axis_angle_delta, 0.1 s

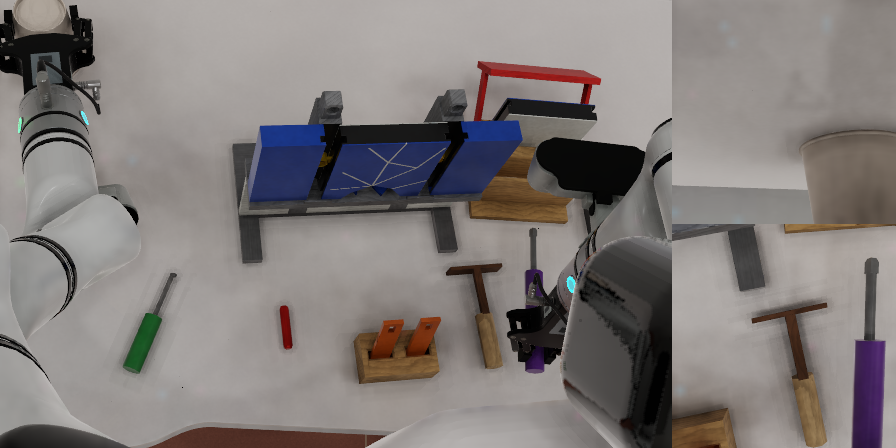R 198 -157 71, -9 -6 -99, -14 -99 8, 16. L 552 313 71, 91 13 -39, -14 99 0, 56. Camera -2 201 860, 38 -20 -90, -8 -98 18

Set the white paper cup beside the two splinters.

right position: -0.4 1.8 1.7; rotation: -0.80 0.11 0.59 3.9; gripper: 0.0
left position: 0.0 -0.2 -0.1; rotation: -0.99 0.09 0.04 0.4; gripper: 4.8
